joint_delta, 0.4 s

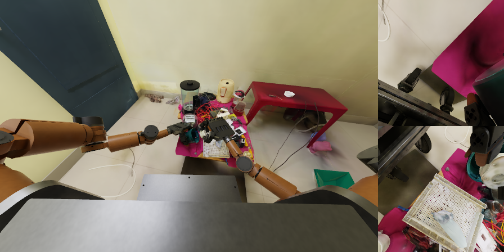R joints 104 -111 76 67 -136 -25 -48, 564 -106 172, 9 41 -91, -98 21 0, 39, tips -93 -74 148, -110 -130 146, -71 -130 145, -37 -90 42, -19 -109 34. L joints -129 -79 -37 59 71 -8 45, 584 9 55, -49 -33 -81, 87 -25 -42, 44, tips -96 52 164, -120 139 136, -77 139 145, -37 90 39, -18 109 33. Torso joints 99. Base. Camera 97 -2 774, 67 1 -74, 2 -100 0

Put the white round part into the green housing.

R518501490450486466531499t500500500i500500500m500500500l500500501 L500500501500501500499494t500501500i499500499m500500500r500500501l500500500 B500500500
